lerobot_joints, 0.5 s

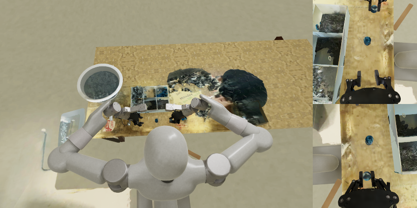R joints 76 58 -79 -113 42 44 53, 358 -70 50, 1 56 -83, 100 -1 0, 18. L joints -74 66 76 -113 -42 42 -55, 365 130 56, 7 -56 -82, -99 -13 0, 33. Camera -95 45 1158, 46 -2 -89, -5 -100 -1
{"right_j1.pos": 75.9, "right_j2.pos": 57.9, "right_j3.pos": -78.6, "right_j4.pos": -113.0, "right_j5.pos": 42.4, "right_j6.pos": 44.2, "right_j7.pos": 52.9, "right_grip.pos": 26, "left_j1.pos": -74.4, "left_j2.pos": 66.3, "left_j3.pos": 76.2, "left_j4.pos": -113.1, "left_j5.pos": -42.0, "left_j6.pos": 41.7, "left_j7.pos": -55.2, "left_grip.pos": 47}

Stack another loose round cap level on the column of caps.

{"right_j1.pos": 76.4, "right_j2.pos": 54.4, "right_j3.pos": -78.0, "right_j4.pos": -112.0, "right_j5.pos": 43.3, "right_j6.pos": 46.6, "right_j7.pos": 51.2, "right_grip.pos": 15, "left_j1.pos": -74.3, "left_j2.pos": 71.1, "left_j3.pos": 76.8, "left_j4.pos": -112.1, "left_j5.pos": -40.4, "left_j6.pos": 36.9, "left_j7.pos": -59.0, "left_grip.pos": 47}
